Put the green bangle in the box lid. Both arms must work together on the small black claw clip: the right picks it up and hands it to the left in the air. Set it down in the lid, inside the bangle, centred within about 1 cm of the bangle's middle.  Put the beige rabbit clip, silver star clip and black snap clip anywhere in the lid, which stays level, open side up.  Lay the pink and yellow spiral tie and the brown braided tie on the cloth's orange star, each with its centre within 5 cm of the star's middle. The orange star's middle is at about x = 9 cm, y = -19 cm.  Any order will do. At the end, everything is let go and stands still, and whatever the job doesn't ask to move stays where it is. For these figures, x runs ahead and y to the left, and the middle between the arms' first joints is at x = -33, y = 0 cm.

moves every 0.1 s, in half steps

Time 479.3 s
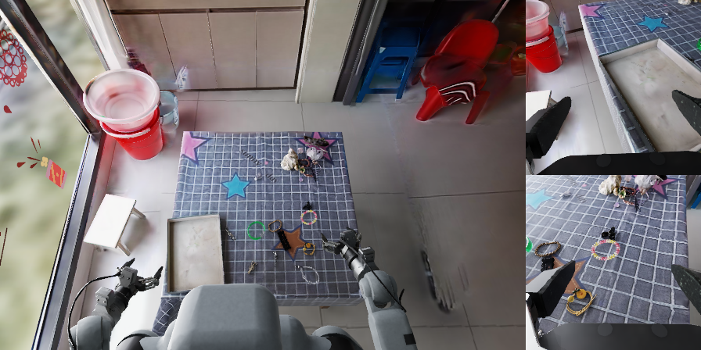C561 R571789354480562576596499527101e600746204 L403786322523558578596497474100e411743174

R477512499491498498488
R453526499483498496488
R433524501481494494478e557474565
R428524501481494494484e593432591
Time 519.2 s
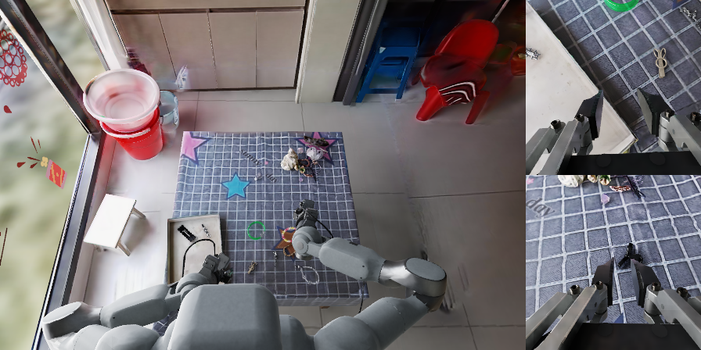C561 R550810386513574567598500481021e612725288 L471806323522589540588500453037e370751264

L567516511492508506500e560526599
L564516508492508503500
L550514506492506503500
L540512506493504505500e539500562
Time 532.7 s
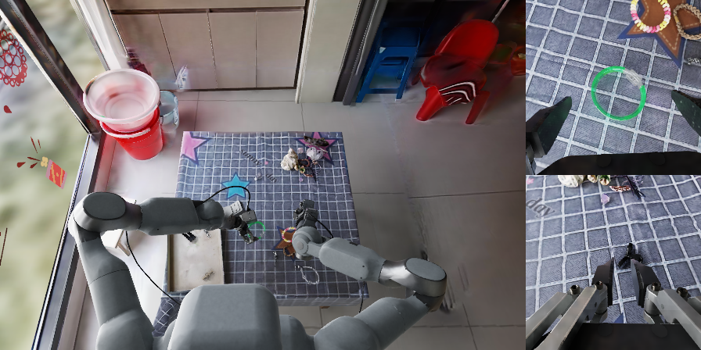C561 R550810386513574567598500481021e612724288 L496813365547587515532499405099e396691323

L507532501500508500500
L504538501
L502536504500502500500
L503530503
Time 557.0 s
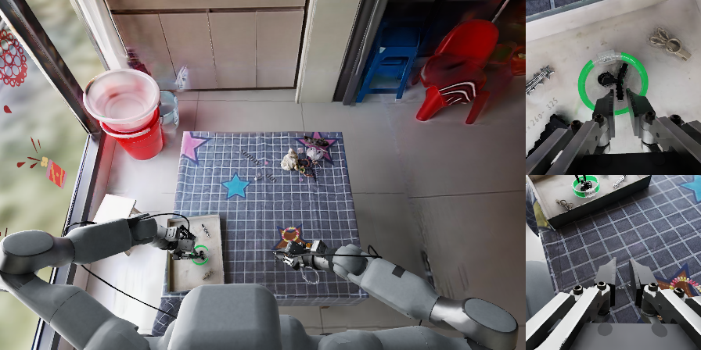C561 R516792331438573528540500591017e627697257 L439818338541591496492499400013e363686292

L492454503
L492444501
L488430505
L485420505
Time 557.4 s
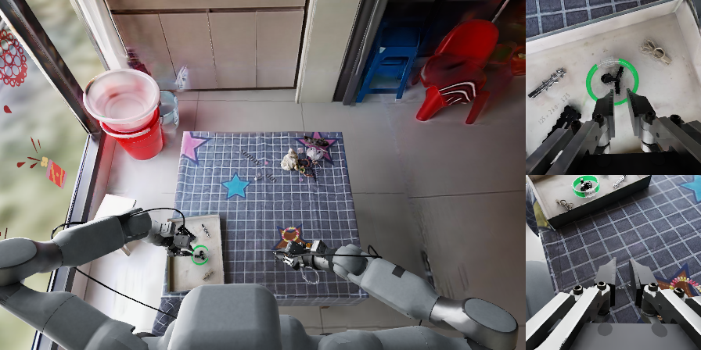C561 R516792331438573528540500591017e627697257 L437806337541591495492498400013e359682285

L481414507e470494434
L481414507e470504434
L492446509
L501480508
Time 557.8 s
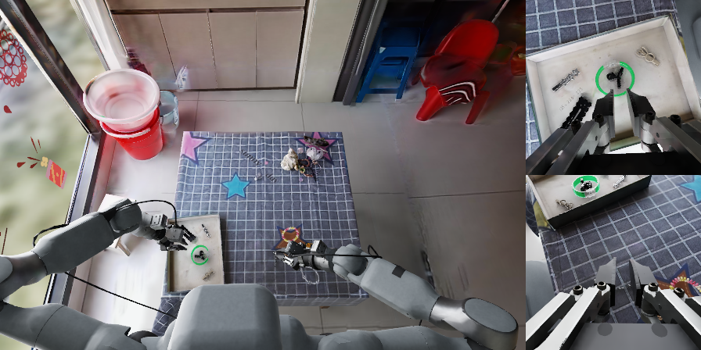C561 R516792331438573528540500591017e627697257 L434793338541591496492499400013e355681275

hold
hold
hold
hold
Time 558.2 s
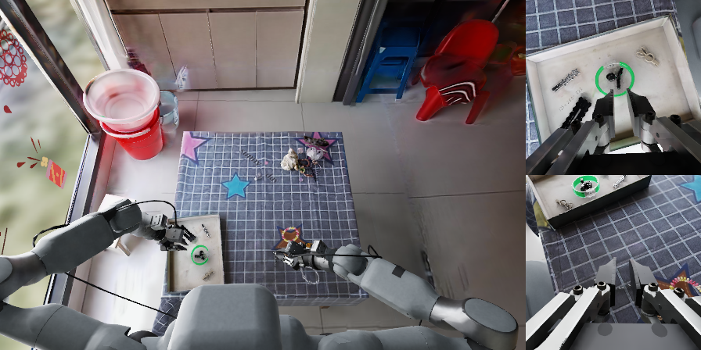C561 R516792331438573528540500591017e627697257 L434793338541591496493499400013e355681275

hold
hold
hold
hold
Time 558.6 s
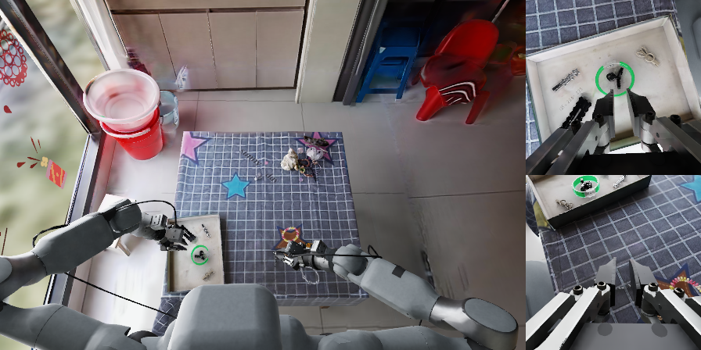C561 R516792331438573528540500591017e627697257 L434793338541591496493499400013e355681275

hold
hold
hold
hold
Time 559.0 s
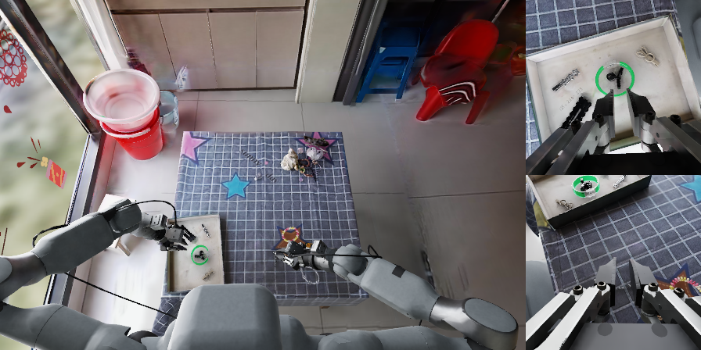C561 R516792331438573528540500591017e627697257 L434793338541591496493499400013e355681275

done
